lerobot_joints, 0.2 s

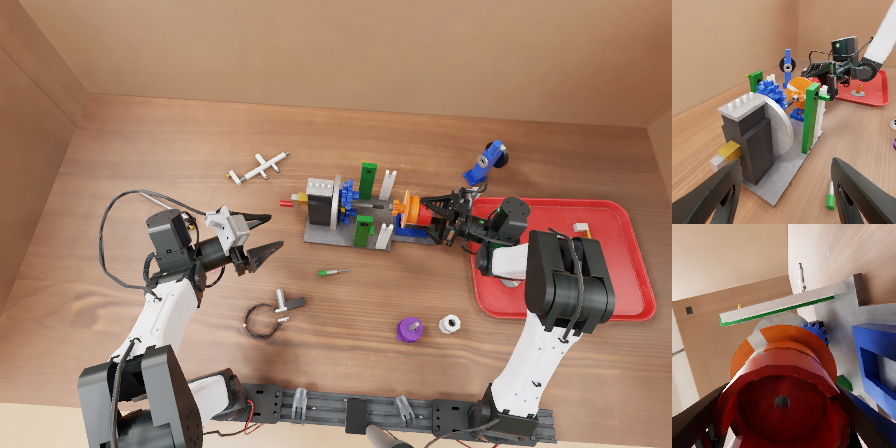R joints -5 128 51 61 -76 90, 422 -124 88, 32 95 -6, -25 2 -97, 63. L joints 20 79 32 7 76 39, 308 191 181, 51 -85 -14, -86 -51 1, 59. Camera 36 57 868, 40 1 -92, 7 -100 2
{"right_j1.pos": -4.7, "right_j2.pos": 127.9, "right_j3.pos": 51.5, "right_j4.pos": 61.3, "right_j5.pos": -75.9, "right_j6.pos": 89.5, "right_grip.pos": 66, "left_j1.pos": 19.6, "left_j2.pos": 79.3, "left_j3.pos": 32.1, "left_j4.pos": 6.9, "left_j5.pos": 76.3, "left_j6.pos": 39.3, "left_grip.pos": 62}

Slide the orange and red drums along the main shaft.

{"right_j1.pos": -4.5, "right_j2.pos": 126.8, "right_j3.pos": 50.9, "right_j4.pos": 61.7, "right_j5.pos": -76.2, "right_j6.pos": 89.6, "right_grip.pos": 50, "left_j1.pos": 19.6, "left_j2.pos": 79.3, "left_j3.pos": 32.1, "left_j4.pos": 6.9, "left_j5.pos": 76.3, "left_j6.pos": 39.3, "left_grip.pos": 63}
